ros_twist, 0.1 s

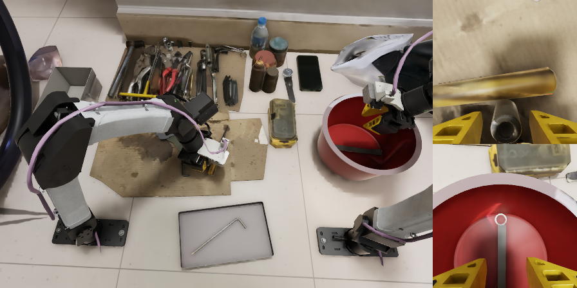R 280 -372 174, 10 52 -85, 99 -10 6, 32. L 218 54 27, -13 -31 -94, -93 36 1, 37. Camera -83 -6 722, 46 4 -89, 4 -100 -2

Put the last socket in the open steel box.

right_twist: {linear: {x: -0.005, y: 0.006, z: 0.001}, angular: {x: 0.02, y: 0.04, z: 0.00}}
right_gripper: {position: 0.032}
left_twist: {linear: {x: 0.000, y: 0.000, z: 0.000}, angular: {x: 0.00, y: 0.00, z: 0.00}}
left_gripper: {position: 0.036}
